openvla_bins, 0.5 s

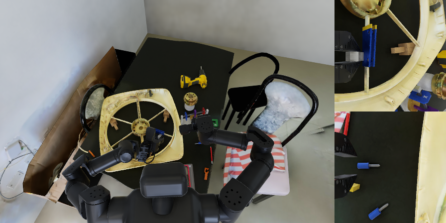R 224 177 1238, 20 54 82, -13 -81 57, 35. L -51 168 1247, 25 -15 96, 94 26 -21, 18. Camera 1185, -2 -57 -82

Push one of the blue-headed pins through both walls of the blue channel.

128 128 128 128 128 128 85 137 130 125 128 128 128 0
